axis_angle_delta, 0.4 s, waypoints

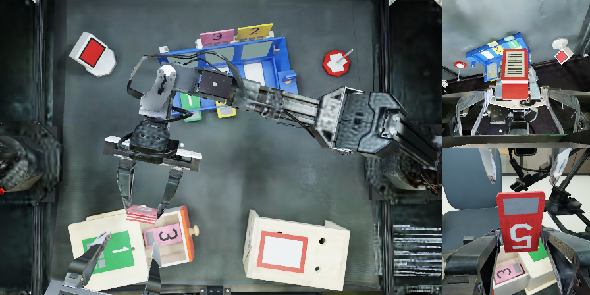R -75 115 293, -97 20 -12, 19 98 9, 44. L -117 122 347, 69 -12 -72, 25 96 8, 62. Camera -1 1 853, 5 -2 -100, 0 -100 2

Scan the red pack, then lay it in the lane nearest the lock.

right position: 7.6 3.1 -4.4; rotation: -0.02 -0.63 -0.78 25.1; gripper: 3.2
left position: -1.1 0.1 0.5; rotation: 0.34 -0.81 -0.48 0.6; gripper: 6.2
